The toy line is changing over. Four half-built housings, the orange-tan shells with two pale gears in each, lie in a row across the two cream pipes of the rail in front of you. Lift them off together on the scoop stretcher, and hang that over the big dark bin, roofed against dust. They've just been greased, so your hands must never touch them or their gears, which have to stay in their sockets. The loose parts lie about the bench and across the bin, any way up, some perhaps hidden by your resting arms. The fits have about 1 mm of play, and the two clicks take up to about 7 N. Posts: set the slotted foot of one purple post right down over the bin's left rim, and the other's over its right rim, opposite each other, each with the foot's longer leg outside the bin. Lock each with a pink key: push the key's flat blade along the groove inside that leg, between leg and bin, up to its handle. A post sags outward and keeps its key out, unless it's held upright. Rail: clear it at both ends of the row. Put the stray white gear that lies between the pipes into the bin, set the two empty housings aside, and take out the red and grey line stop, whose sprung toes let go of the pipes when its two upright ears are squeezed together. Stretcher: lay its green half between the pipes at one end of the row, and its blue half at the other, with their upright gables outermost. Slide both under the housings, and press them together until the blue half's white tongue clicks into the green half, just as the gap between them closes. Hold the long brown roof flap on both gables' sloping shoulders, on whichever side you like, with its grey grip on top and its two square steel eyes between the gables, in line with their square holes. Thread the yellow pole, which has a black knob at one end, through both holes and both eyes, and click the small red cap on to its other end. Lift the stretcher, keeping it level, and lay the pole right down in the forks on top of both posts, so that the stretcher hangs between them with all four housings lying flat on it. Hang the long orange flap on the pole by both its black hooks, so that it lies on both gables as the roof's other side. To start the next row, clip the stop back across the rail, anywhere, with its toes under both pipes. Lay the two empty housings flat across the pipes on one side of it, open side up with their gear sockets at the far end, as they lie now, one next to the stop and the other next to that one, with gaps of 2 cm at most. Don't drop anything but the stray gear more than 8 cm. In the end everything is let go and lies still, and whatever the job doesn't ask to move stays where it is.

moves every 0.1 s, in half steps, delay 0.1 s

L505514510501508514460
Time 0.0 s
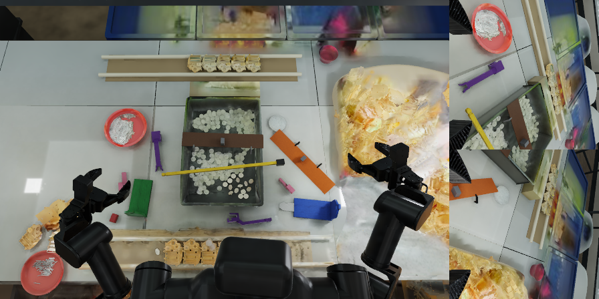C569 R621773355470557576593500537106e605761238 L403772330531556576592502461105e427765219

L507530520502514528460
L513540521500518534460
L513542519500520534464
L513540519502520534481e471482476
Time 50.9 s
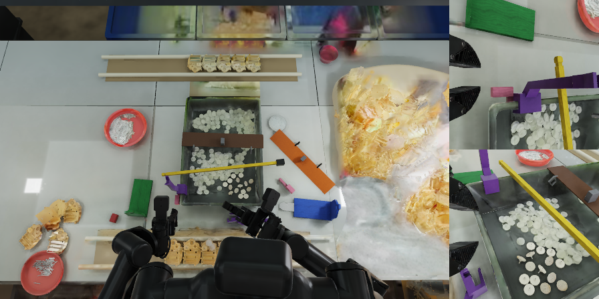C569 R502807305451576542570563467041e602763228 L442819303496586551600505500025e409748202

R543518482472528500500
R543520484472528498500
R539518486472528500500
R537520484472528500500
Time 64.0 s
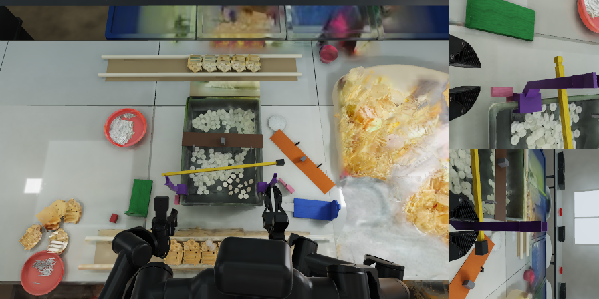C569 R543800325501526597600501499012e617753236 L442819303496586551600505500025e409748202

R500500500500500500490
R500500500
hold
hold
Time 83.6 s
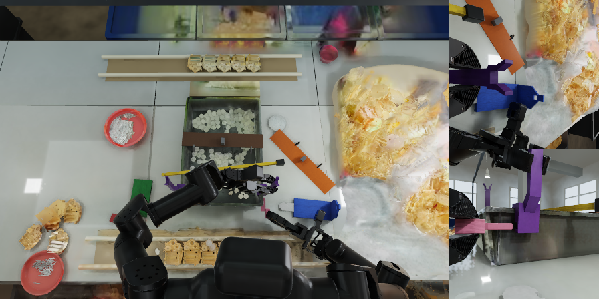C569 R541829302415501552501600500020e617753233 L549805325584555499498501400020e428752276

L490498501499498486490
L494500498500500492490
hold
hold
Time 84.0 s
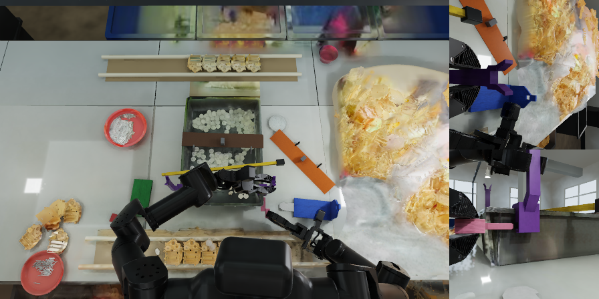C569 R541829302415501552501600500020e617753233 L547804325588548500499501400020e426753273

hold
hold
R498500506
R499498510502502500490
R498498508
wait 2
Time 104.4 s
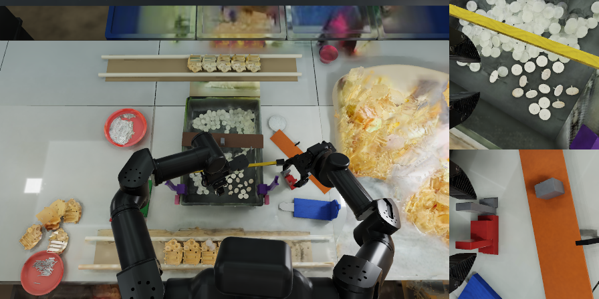C569 R570835343477597487549500413072e609742276 L489819328499600500546500411039e433717302

R517444517 L451472477502522498500e441456491
R513454513 L450486471500520500500e447456489
R506460508 L452494463500516502500
R502462500 L457500452500516500500
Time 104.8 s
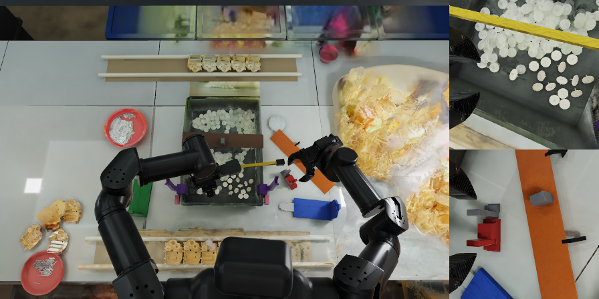C569 R573825346477597488549500413072e613738276 L481814324500600500534500406039e424710300

R500460498 L453504442500516500500
R500474498 L472502461500510500500
R500490498 L476504459500510498500
L469506452500512498500e463484478
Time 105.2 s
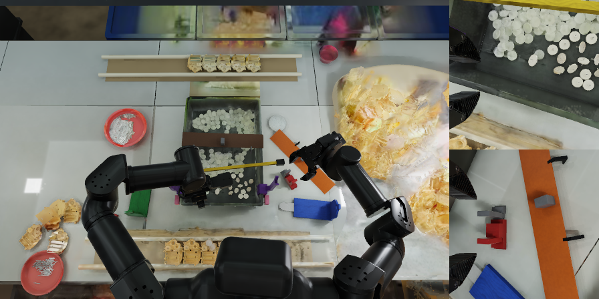C569 R573819346477597488549501413072e615737275 L473815315500600501525501403039e415709295

Re504490504 L458510434498512500500e459486474
Re504488506 L474506459500508500500
L478508457500508500500
L475510449500510500500
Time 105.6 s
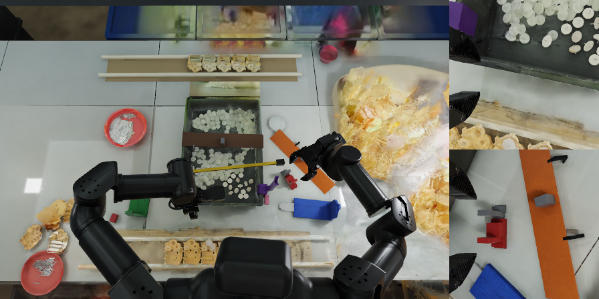C569 R573819345477597488549501413072e616736275 L466816305500600500518500402039e408707291

L464514432498510500500
L478510455
L479510453498506500500
L477512447502508498500
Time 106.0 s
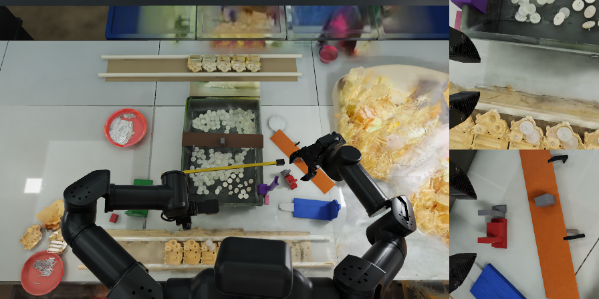C569 R573819345477597488549501413072e616735275 L461818295500600500513500401039e402708286

L468516428498508498500
L479512449
L481510451498506500500
L477512445500508500500
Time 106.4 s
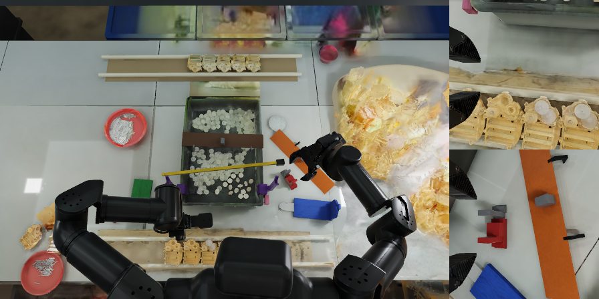C569 R573819345477597488549501413072e616735275 L456820285500600501508501400039e397708280

L470516426498508500500
L481512451
L483512451498504500500
L484512455500506500500
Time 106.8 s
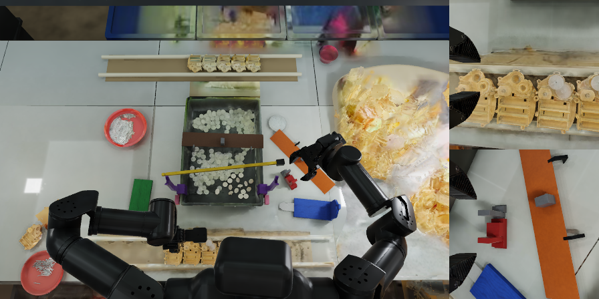C569 R573819345477597488549501413072e616735275 L451823275500600501503501400039e393709274

L479512443
L484510455498504498500
L492506472
L495504476
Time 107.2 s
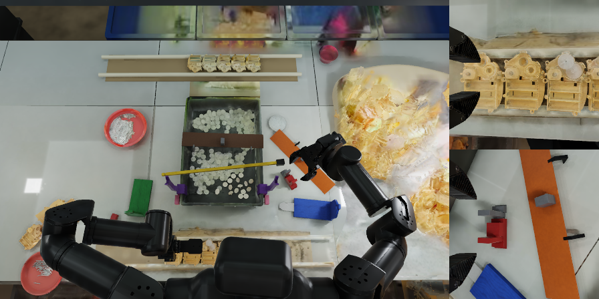C569 R573819345477597488549501413072e616735275 L447825266500600500500500400039e390710269

L493504482
L493506478500502500500
L495504480
L497504484
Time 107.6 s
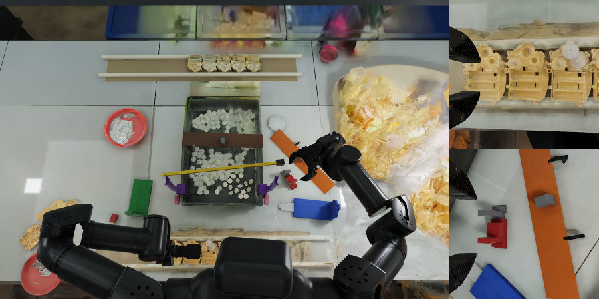C569 R573819345477597488549501413072e616735275 L446826263500600501499501400040e389710267

L495504486
L497504488
L497502488500502500500
L497502490
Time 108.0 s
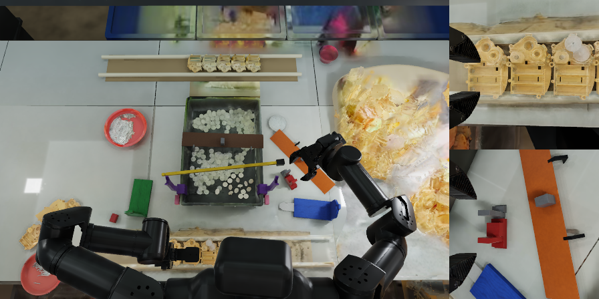C569 R573819345477597488549501413072e616735275 L445826261500600501498501400040e389710266

L498502492
hold
hold
hold
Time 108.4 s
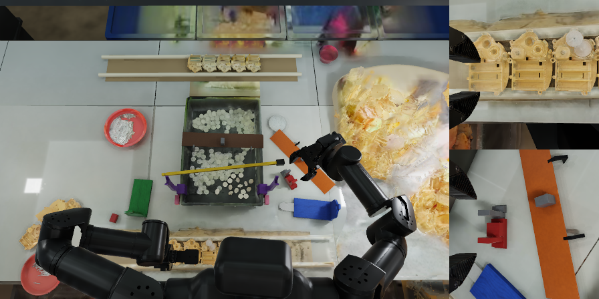C569 R573819345477597488549501413072e616735275 L444827259500600500498500400040e388710265

hold
L502504500500500500488
L502508500500500500488
L502512500498500500491
L502512502
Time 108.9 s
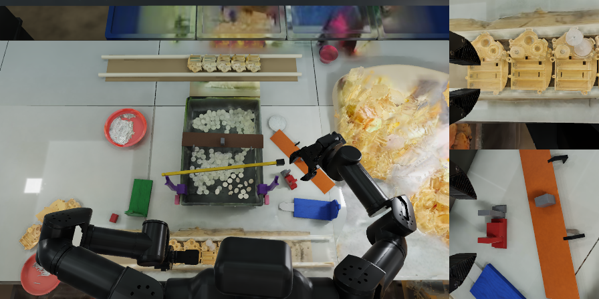C569 R573819345477597488549501413072e616735275 L444828259500600500498500400030e389711266

L502512502
L502512500
L502512500
L502512502
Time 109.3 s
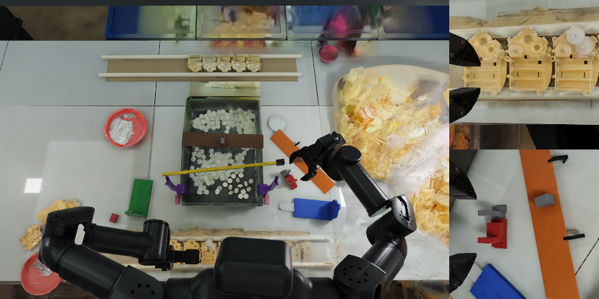C569 R573819345477597488549501413072e616735275 L445830259500600500498500400029e390712267

L502512502
L502510502
L502510502
L502512502
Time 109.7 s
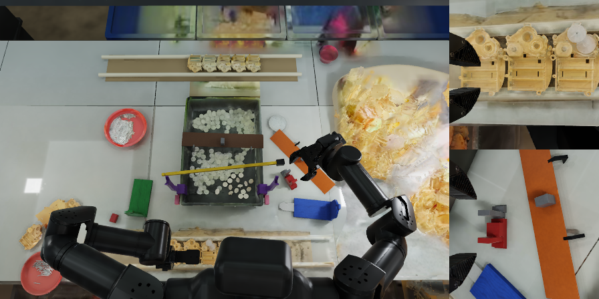C569 R573819345477597488549501413072e616735275 L445832259500600499498499400029e390713268

L500512502
L500512502
L502512502
L502512500
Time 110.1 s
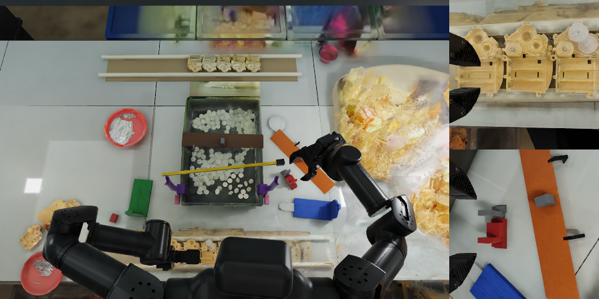C569 R573819345477597488549501413072e616735275 L445834259500600500498500400029e391714269

L502512502
L500512502
L500512504
L502512502
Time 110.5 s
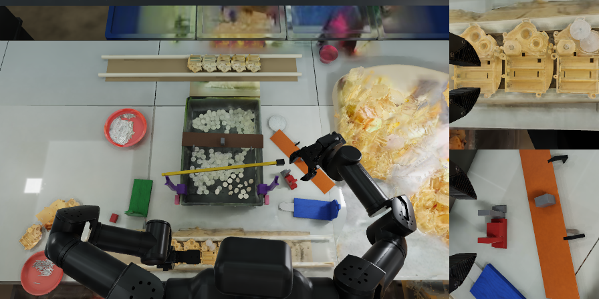C569 R573819345477597488549501413072e616735275 L445836259500600500498500400029e392715269

L502512500
L502510500
L500506502
L502502504
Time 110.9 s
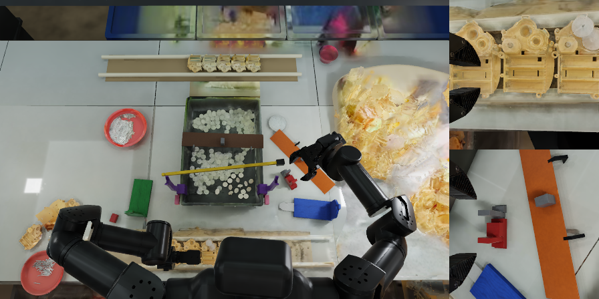C569 R573819345477597488549501413072e616735275 L445838259500600499498499400029e392717270

hold
hold
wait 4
L500500500500500500472
L500500500500500500472
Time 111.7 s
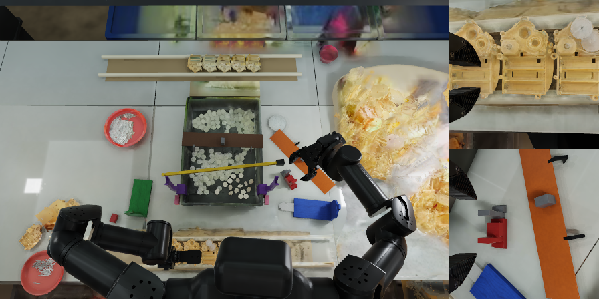C569 R573819345477597488549501413072e616735275 L445839259500600500498500400024e393717270

L500500500500500500481
L500500500500500500485
L500500500500500500485
L500500500500500500485
L500500500
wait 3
L484486501
L470470502
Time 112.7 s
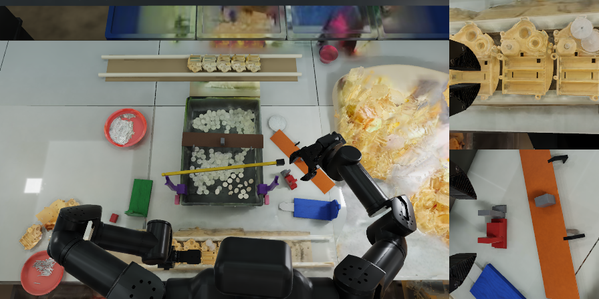C569 R573819345477597488549501413072e616735275 L445838260500600500498500400016e392716270

L463470526500508500490
L467478552502518500490
L472490572504520500490
L478500569500520500490
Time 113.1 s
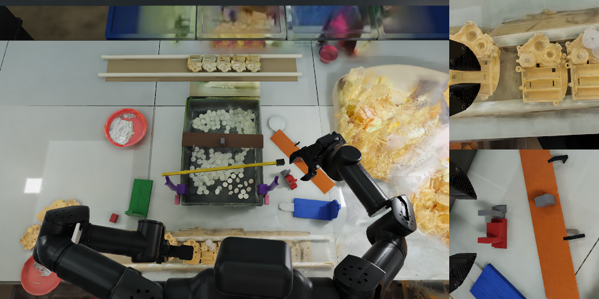C569 R573819345477597488549501413072e616735275 L439834266501600500489500401016e389707268

L480504569502520502490
L480504569502520502490e507482514
L482506567500522502490e505486510
L482506567502520500490
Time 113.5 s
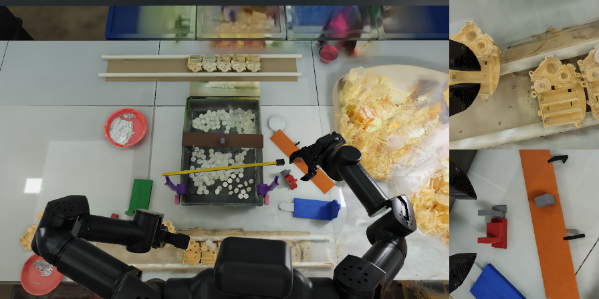C569 R573819345477597488549501413072e616735275 L436834279500600500474500403016e391702272

L484504569502520500490
L480504571500520502490
L482504569502520502490
L481510561502518502490e506502508
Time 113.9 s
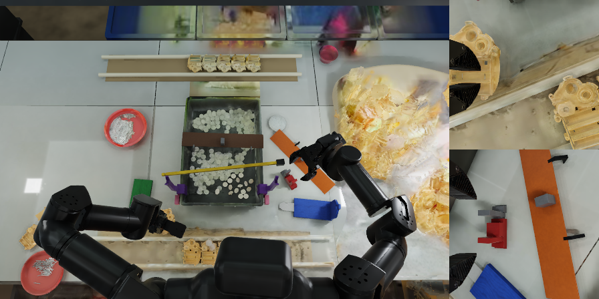C569 R573819345477597488549501413072e616735275 L433835293501600500460500408016e394699277

L483514547500516500490e502510504
L488512541500512500490
L490510535500510500490
L497514522
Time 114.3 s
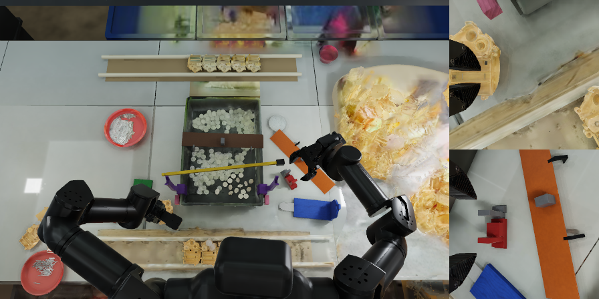C569 R573819345477597488549501413072e616735275 L430838303500600500450500413016e395699279

L496518508
L500518500
L500516500
L500512502
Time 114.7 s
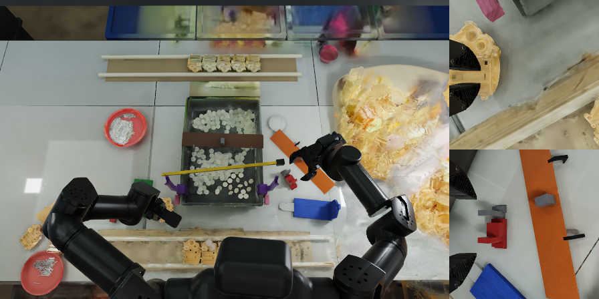C569 R573819345477597488549501413072e616735275 L429841305500600500449500414016e397701281

L502510502
L502510502
L502512500
L500510500
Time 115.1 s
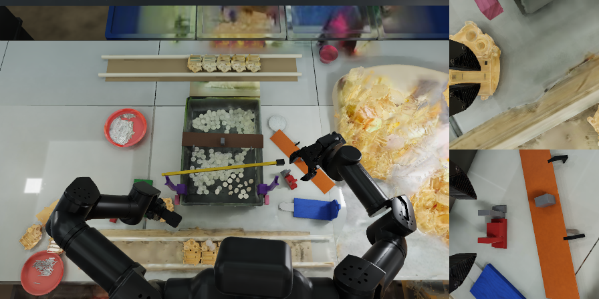C569 R573819345477597488549501413072e616735275 L429843305500600500449500414016e398703282

L500504500
hold
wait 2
L502500502500502500514
L502500500500502500508
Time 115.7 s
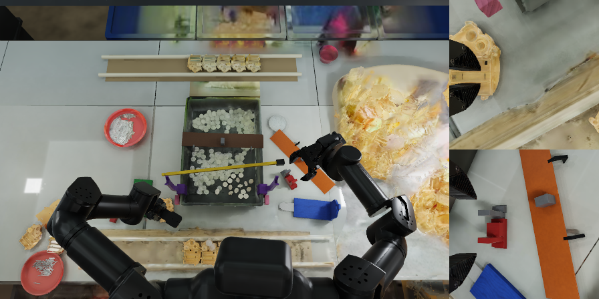C569 R573819345477597488549501413072e616735275 L429844305500600500449500414017e398704282

L500500500500500500506
hold
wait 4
L500476498
L502450496
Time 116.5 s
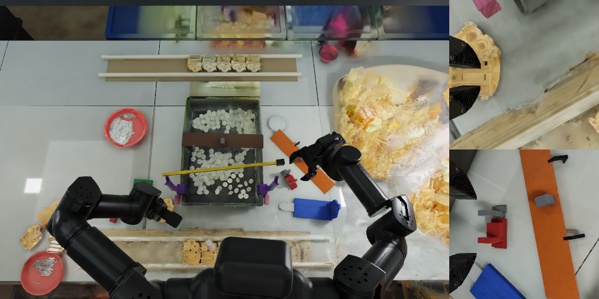C569 R573819345477597488549501413072e616735275 L430843305500600500448500414023e398703281

L519450479504488494500
L536464458505476490500
L528482458502482492500
L532488460502484494500e478514463
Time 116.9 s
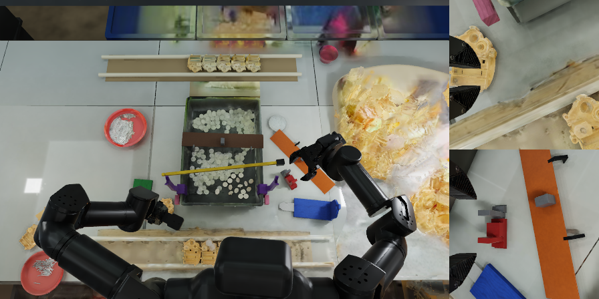C569 R573819345477597488549501413072e616735275 L434835300504600502457504410023e393700275

L536488454504476496500e478524461
L543490446502478492500
L543490448500480494500
L543488446500478498500
